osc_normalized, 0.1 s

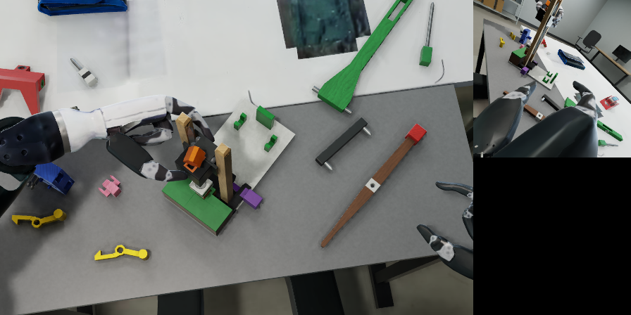R 320 -249 177, 52 84 -16, 77 -38 51, 54, tips 20 84 175, 23 155 191, 2 93 123, -16 98 125, -34 101 121. L 413 56 223, -62 -74 -27, 75 -66 9, 50, tips 12 84 171, 14 152 182, 20 94 118, 37 92 111, 53 94 119. Camera 182 26 1018, 27 -3 -96, -11 -99 0

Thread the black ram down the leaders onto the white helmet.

[0.000, 0.000, 0.000, 0.000, 0.000, 0.000, -0.32, 0.000, 0.000, 0.000, 0.000, 0.000, 0.000, 0.000, 0.000, 0.000, 0.000, 0.000, 0.000, 0.000, 0.000, 0.000, 0.003, -0.001, -0.060, 0.006, -0.007, 0.003, 0.99, 0.000, 0.000, 0.000, 0.000, 0.000, 0.000, 0.000, 0.000, 0.000, 0.000, 0.000, 0.000, 0.000, 0.000, 0.000]
